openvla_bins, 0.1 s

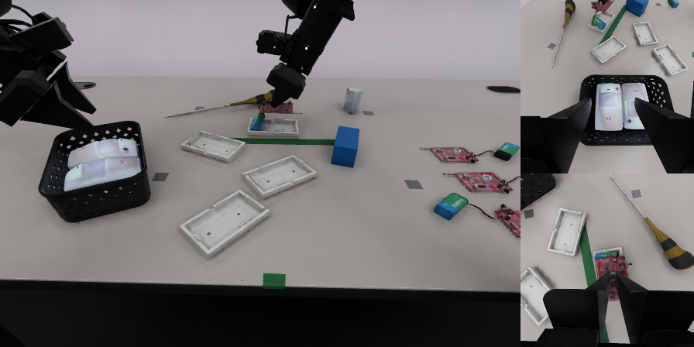R 34 -149 576, -42 65 63, 26 -57 78, 12. L -269 -89 431, 55 52 65, 39 53 -75, 67. Camera 293, 0 -80 -60

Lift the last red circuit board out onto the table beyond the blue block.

127 120 121 128 128 128 0 130 128 128 129 129 127 212
